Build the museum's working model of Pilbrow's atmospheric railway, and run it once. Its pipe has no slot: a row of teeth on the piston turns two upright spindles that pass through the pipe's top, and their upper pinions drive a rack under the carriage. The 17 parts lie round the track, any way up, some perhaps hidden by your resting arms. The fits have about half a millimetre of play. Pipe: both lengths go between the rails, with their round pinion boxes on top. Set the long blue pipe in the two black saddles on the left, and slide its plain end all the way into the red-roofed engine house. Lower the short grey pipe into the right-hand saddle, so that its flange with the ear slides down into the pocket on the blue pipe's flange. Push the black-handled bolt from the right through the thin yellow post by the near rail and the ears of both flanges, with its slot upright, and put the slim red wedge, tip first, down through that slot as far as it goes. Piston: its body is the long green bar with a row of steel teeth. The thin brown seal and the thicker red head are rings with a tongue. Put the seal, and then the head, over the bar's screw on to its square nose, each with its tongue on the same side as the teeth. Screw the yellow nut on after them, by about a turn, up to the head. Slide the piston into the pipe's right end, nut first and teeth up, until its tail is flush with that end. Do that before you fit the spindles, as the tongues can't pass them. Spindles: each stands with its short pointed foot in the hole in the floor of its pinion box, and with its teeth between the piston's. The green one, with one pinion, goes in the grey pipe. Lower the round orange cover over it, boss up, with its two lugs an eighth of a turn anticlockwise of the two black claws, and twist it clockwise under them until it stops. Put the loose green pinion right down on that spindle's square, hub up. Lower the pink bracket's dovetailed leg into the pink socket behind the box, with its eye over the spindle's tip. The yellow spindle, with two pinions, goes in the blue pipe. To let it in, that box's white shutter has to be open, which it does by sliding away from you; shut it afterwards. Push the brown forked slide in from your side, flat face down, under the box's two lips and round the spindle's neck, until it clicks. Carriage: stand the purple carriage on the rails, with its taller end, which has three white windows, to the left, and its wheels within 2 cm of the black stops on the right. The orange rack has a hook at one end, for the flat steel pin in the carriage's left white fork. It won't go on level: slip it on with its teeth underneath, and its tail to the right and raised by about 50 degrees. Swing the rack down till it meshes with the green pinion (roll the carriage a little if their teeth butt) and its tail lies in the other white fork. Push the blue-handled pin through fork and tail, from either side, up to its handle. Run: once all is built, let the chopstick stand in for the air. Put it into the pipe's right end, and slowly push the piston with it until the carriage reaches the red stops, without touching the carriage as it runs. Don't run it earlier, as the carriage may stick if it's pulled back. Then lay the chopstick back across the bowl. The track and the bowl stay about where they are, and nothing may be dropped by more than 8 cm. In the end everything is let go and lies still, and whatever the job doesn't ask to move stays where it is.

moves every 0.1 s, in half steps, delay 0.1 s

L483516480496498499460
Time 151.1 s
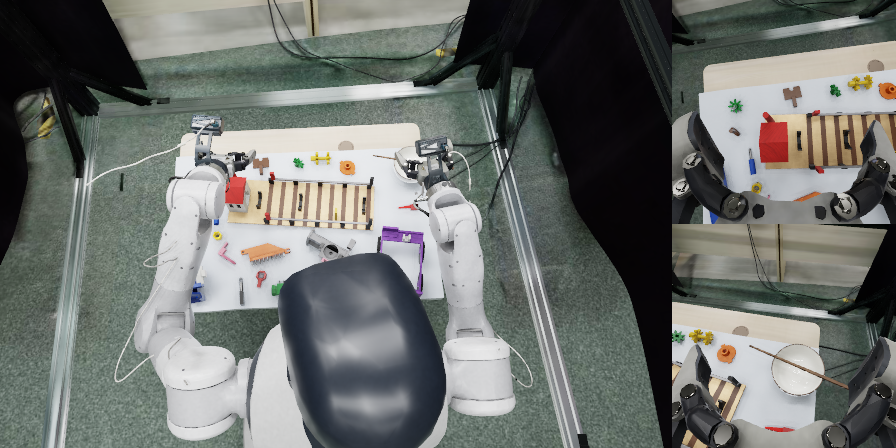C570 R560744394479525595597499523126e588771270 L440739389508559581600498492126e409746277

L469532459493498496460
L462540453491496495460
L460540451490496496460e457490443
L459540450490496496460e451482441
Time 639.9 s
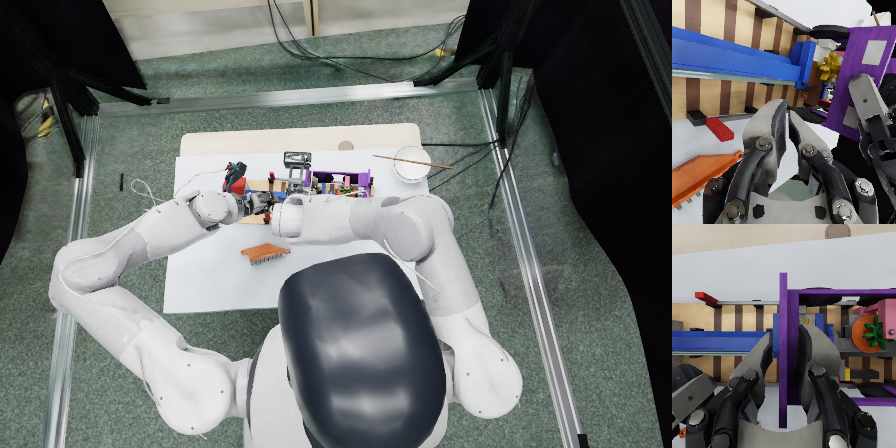C570 R486774380504570571600500494019e541679314 L467781370561567542568429516000e395687294

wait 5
R499484486500500497509 L487508472494500513523
R498468472500498497509 L476516446489498528523
R497472479501498499506 L483508458493500520517
R501476487504488490500 L486506455494502519500
R501474490504478480500 L473514444490500529500
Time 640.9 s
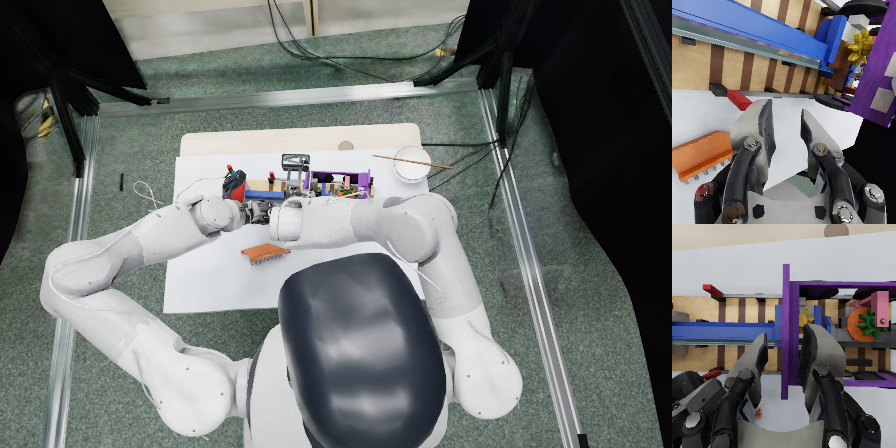C570 R486770376504570571600498497027e542675313 L463783362550578538578440521022e393683292

R501478493503484487500 L483508456493500520500
R503478497505484486500 L485506457493500520500e492494488
R503472497504478480500e487466472 L473514446490500529500e494494489
R501476499505484486500e486470474 L489508458493500517500
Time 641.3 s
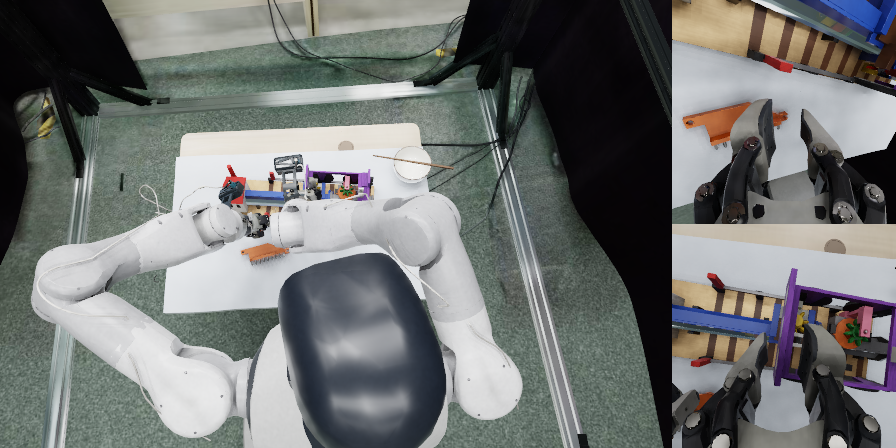C570 R485765375501569573599487511027e541670310 L457787352534588532587458525022e392680290

R501474501506484484500 L486508458493500520500
R503474500506478478500 L474514445490500529500
R501478501506484484500 L486510455491502519500
R506478502506484484500 L485512457490502520500
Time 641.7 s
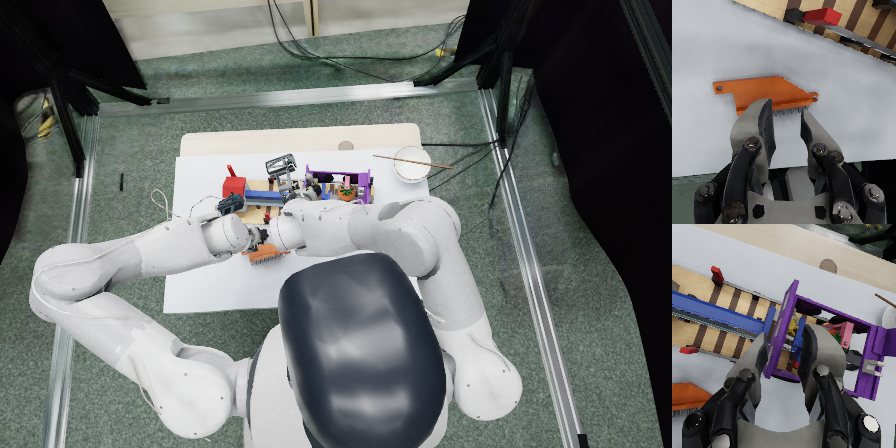C570 R485760374499566575594474523027e539664305 L453789342519595526593474527022e393678290

R506474500506478478500 L473518446488500529500
R507478501506486484500 L486512458491502519500
R514478502506484484500e508482488 L486520461493502517500
R521478497507476477500e512476487 L476532452489500525500
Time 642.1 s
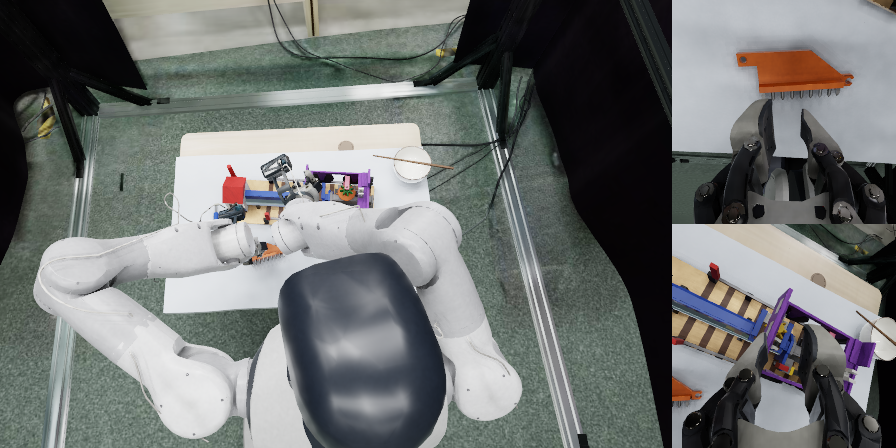C570 R486756374497563577586462534027e538660301 L449792334503598520595491528022e396677293

R530478497508476475500 L486542461491502516500
R532482497510476474500 L497544489e529508531
R535486499510478471500 L497528500e527494524
R535490496510478471500e514482491 L493508499
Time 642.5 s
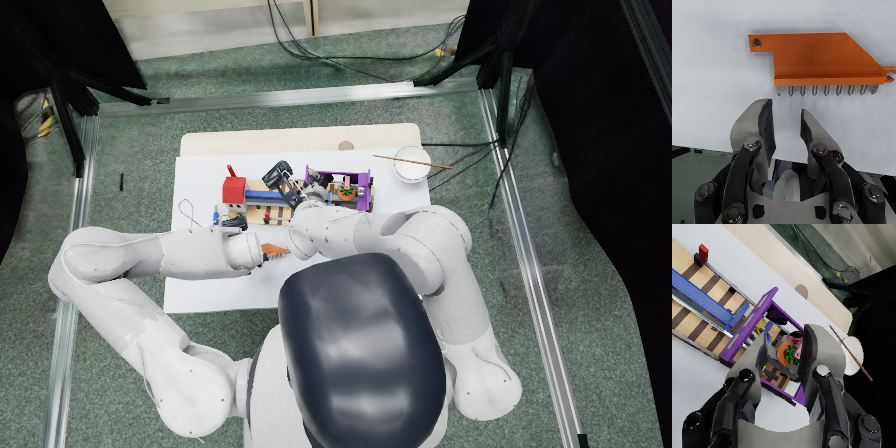C570 R491752374494560580571446546027e539655297 L447800328495599515596500528022e400679298

R537490498511476472500e523486499 L497498503
R537496495507478474500
R538496496508478473500 Le518482510
R538494499511478472500e508488491 Le522478511
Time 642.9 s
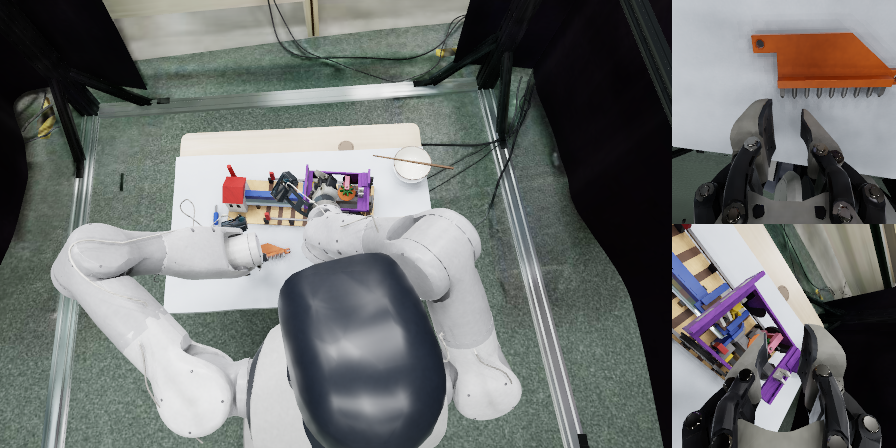C570 R497751373490556582549431553027e541652294 L447800328495599515596501528022e402678299

R538496496511478472500e514492499 L495498503
R538500496511480472500 L496500502
R540498498512482471500
R537498498512480471500e502494494 Le513488506
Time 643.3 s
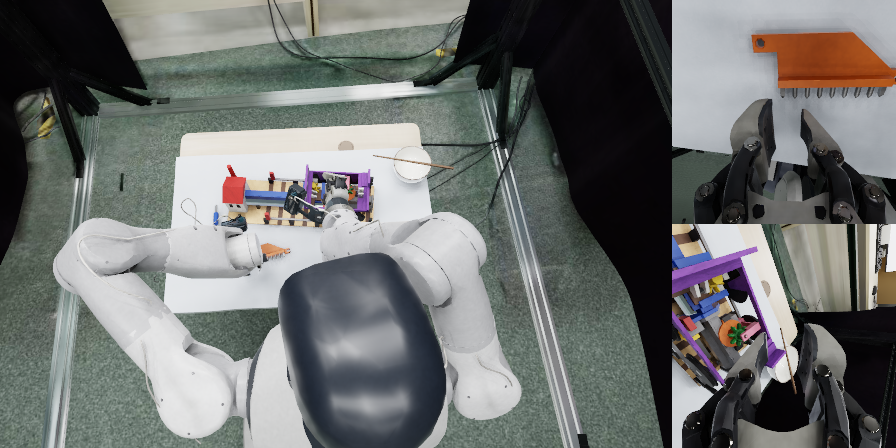C570 R504750372487551585525419553027e542650292 L446800328494599515596501528022e404676301

R537498498511480470500e510496501 Le515486508
R540502498510482471500 L497498503
R538500496512482471500 L497498503
R537498498514482472500e493500493
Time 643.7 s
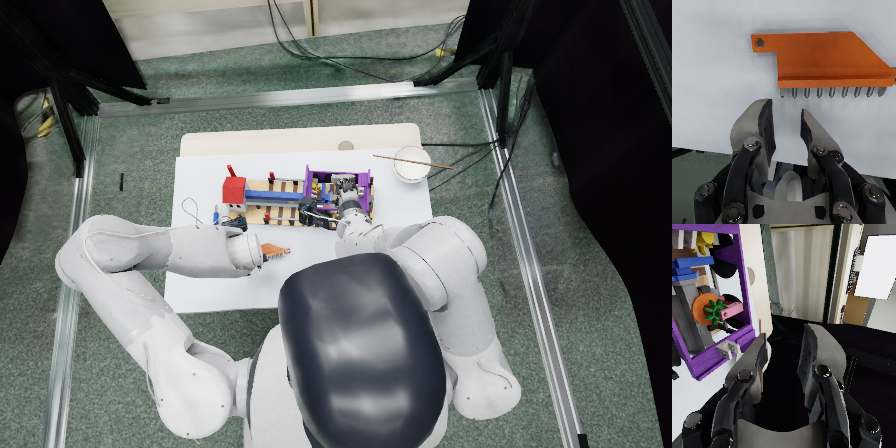C570 R510750372484547587499412548027e541649290 L446800328494599515596501528022e406674301

R537498498512480471500e497502500
R540502498512484471500 Le512490505
R540502498514484469500 Le512488505
R537502498514482469500e492508506
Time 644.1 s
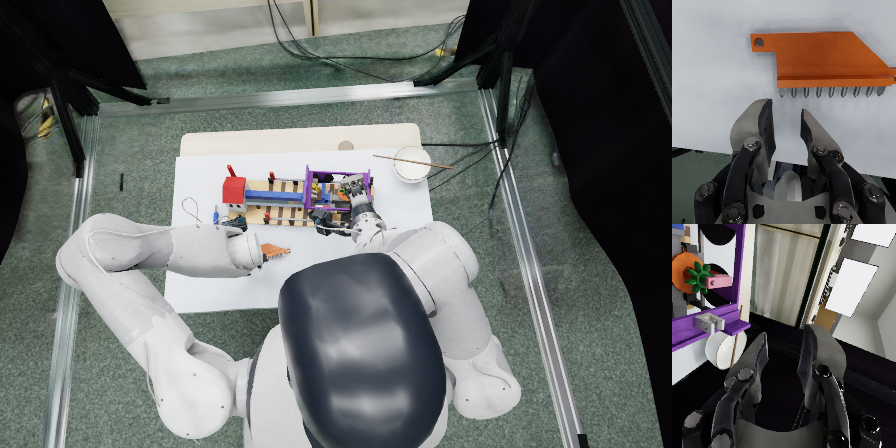C570 R516750371481543588477411539027e538649288 L446800328495599515596501528022e407673302

R540502498515484471500e504510517
R541508496514486472500
R538512496512486471500
R537512498514486469500
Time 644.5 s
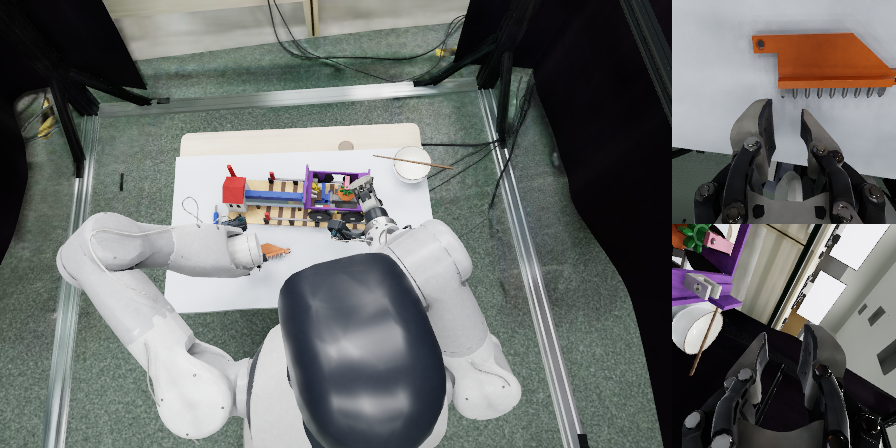C570 R523750370478537590451416522027e536652290 L446800328494599515596501528022e407673302

R524510497507492483500
R515516498506494484500
R508516499512490481500e506522529
R511520499509492481500e505524531
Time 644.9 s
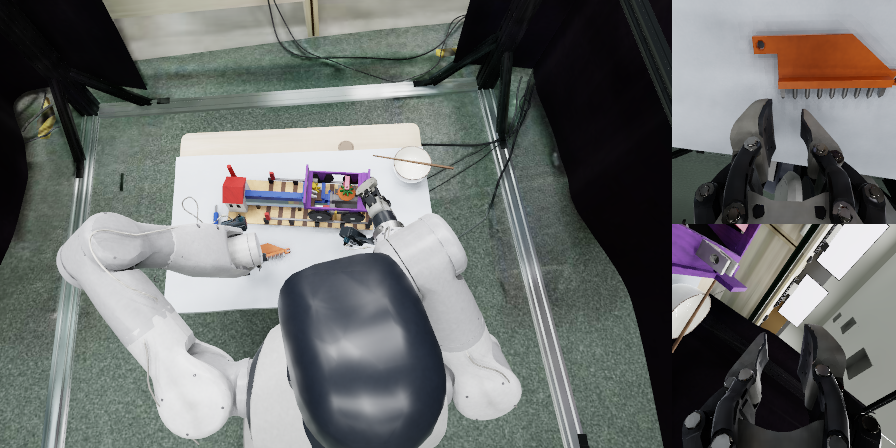C570 R527752370476534591437423511027e536655294 L446800329494599516596501528022e408673302

R510518501508494485500 Le510494504
R503514503506494487500 Le510492504
R499516501506494487500e503520521
R500514503508494485500e507520522
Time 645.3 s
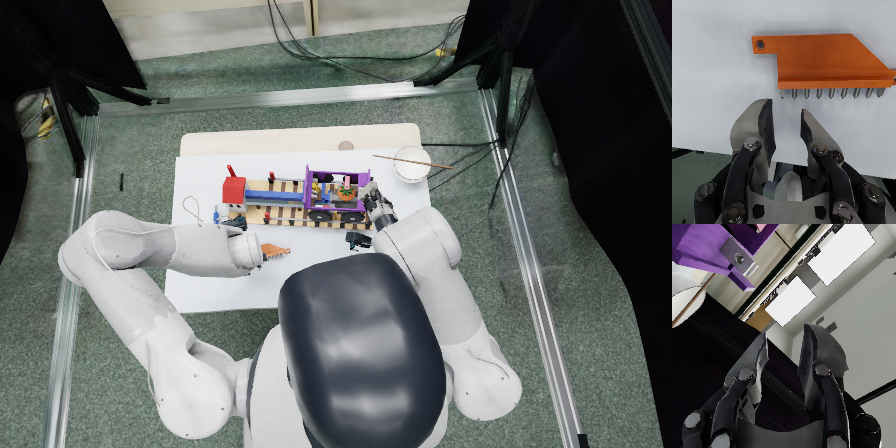C570 R528756370475532591429430505027e536659298 L446800329494599516596501528022e409672303

R503514503505496491500
R501506501
Re506502505
Re509498505
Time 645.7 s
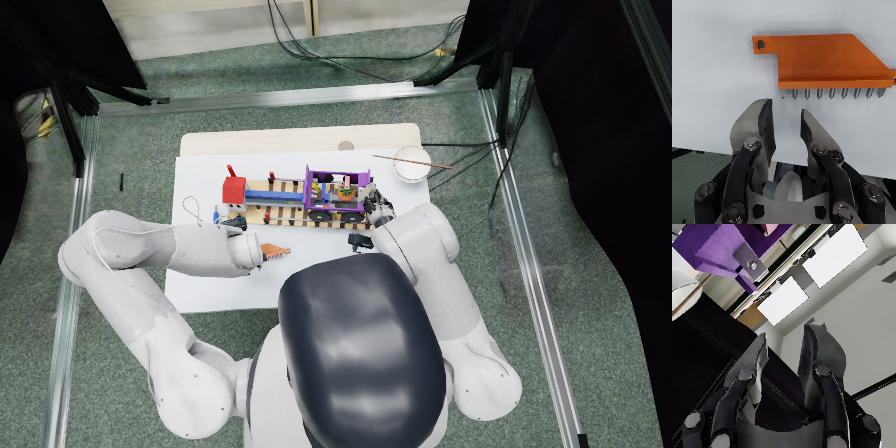C570 R528758370474530592424435500027e536662301 L446800329494599516596501528022e409672303

hold
hold
hold
L499506501
L497510503503502500500
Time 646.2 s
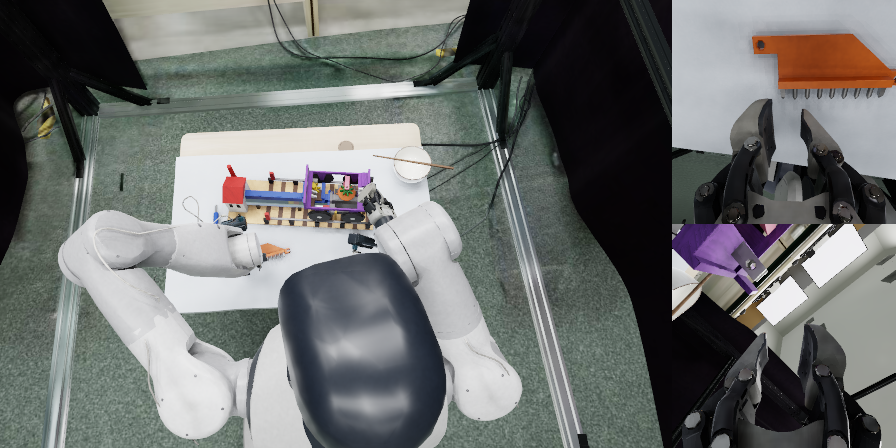C570 R528758370474530592424435500027e537662302 L446800329494599516596501528022e409672303

L497510500
L498512496
L499514499
L499512499
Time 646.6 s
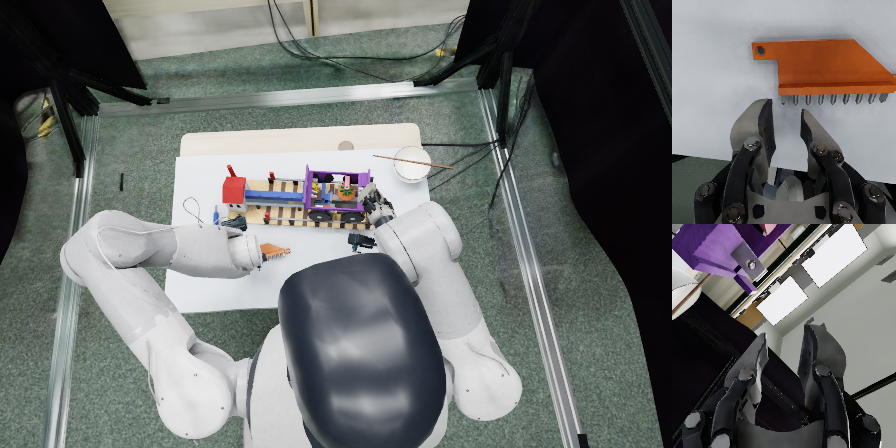C570 R528758370474530592424435500027e537662302 L446802329495598517596501527022e409673303

L500512500
L500516500
L500512500
L500510500
